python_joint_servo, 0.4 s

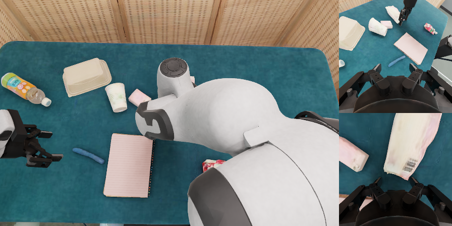R joints 26 27 -3 -128 3 153 -26, 491 -38 18, -3 -1 -100, 5 -100 0, 85. L joints 3 -14 25 -162 -41 136 64, 338 316 138, 18 -52 -83, -78 -60 20, 85. Camera 172 -29 865, 37 0 -93, 3 -100 1
right.servo_j([0.453, 0.464, -0.047, -2.236, 0.053, 2.672, -0.462])
right.gripper.move(0.085)
left.servo_j([0.048, -0.251, 0.434, -2.826, -0.718, 2.371, 1.122])
left.gripper.move(0.085)

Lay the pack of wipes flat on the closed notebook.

right.servo_j([0.489, 0.523, -0.070, -2.153, 0.072, 2.671, -0.233])
